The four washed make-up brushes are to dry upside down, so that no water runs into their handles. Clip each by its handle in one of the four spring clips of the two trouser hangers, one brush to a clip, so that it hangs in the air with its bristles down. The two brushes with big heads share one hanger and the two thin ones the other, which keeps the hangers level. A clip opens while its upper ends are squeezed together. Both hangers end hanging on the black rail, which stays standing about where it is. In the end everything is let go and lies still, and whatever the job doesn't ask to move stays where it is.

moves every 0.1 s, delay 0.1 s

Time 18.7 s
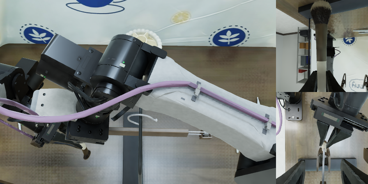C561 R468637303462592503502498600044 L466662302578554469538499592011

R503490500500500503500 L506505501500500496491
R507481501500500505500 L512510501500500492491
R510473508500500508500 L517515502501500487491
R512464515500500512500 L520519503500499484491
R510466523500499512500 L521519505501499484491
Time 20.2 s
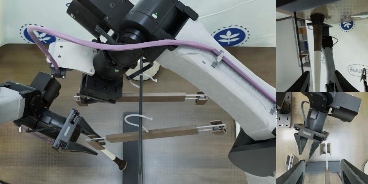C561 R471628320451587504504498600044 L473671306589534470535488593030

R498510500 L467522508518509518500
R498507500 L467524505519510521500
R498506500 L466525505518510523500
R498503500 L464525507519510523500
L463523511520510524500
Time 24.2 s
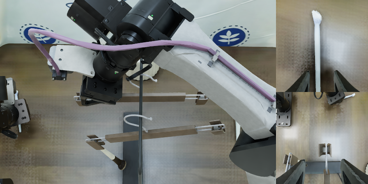C561 R471631320451587503503499600044 L407701341488585551597498526030

L498498502
hold
hold
hold
R497506501500500498500 L500504502
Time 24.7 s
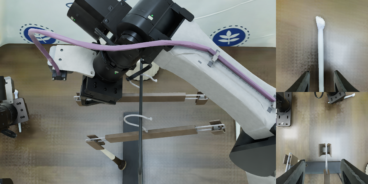C561 R471631320451587503503499600044 L406700341487584552597499526030

R495510501 L499507503500499499500
R494512501500499497500 L499508503
R493517502500500496500 L499507503
R492520503500500495500 L499505504
R492521504500500495500 L499505504
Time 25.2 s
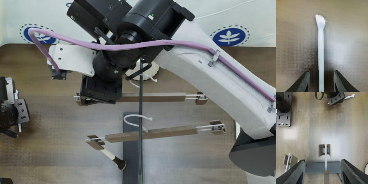C561 R471631320451587503503498600044 L406703342487584552596499526030

R491521503500500495500 L499505504
R491520503500500495500 L499505503
R491518502501500496500 L499504503
R492516501501500496500 L500504503
R493514500501500497500 L500502502
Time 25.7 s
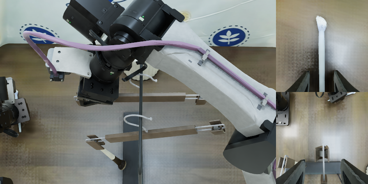C561 R470634321453588502503499600044 L405704343487584552596499527030

R494514500501500497500 L501502501
R494514500501500497500
R495514500500500496500
R496514499500500496500
R496514499500500496500
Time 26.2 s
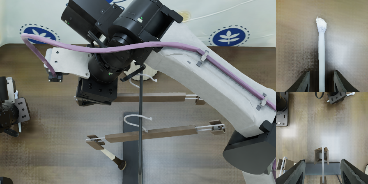C561 R469635321454589503502498600044 L405704344486584553596499527030

R498510500
R499506501
R500502501
hold
hold
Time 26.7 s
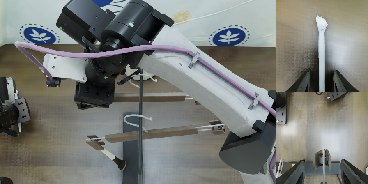C561 R468637321456590503502497600044 L405705343487584552596499527030

hold
R500500500499500500489 L500500500500500500470
R500500500499500500489 L500500500500500500470
R500500500499500500493 L500500500500500500488
L500500500500500500495
R501497500 L500500500500500500495
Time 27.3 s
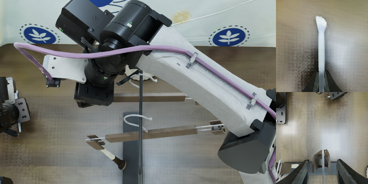C561 R468638321457590503502498600034 L405705343487584552596499527006

R501497500 L500500500500500500495
R501497500500500501492 L500499500
R500497500500500501492
R500497501500500501487 L501492500498499499495
R500497501500500501491 L503484501497498497495
R500498502500500501489 L511477499493496492495
